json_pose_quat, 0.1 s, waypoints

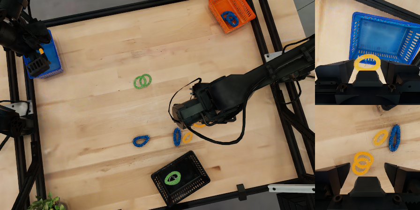R -103 -129 52, -17 6 -98, 19 98 3, 71. L 201 325 95, 3 -10 -99, 95 32 0, 49. Camera -130 9 714, 15 -2 -99, -20 -98 -1
{"right": {"position": [-0.103, -0.129, 0.052], "rotation": [0.086, -0.093, -0.992, -0.022], "gripper": 0.071}, "left": {"position": [0.201, 0.325, 0.095], "rotation": [0.042, 0.583, 0.811, -0.031], "gripper": 0.049}}

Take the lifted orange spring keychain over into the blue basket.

{"right": {"position": [-0.110, -0.136, 0.048], "rotation": [0.087, -0.096, -0.992, -0.009], "gripper": 0.072}, "left": {"position": [0.211, 0.341, 0.093], "rotation": [0.014, 0.580, 0.814, -0.008], "gripper": 0.009}}
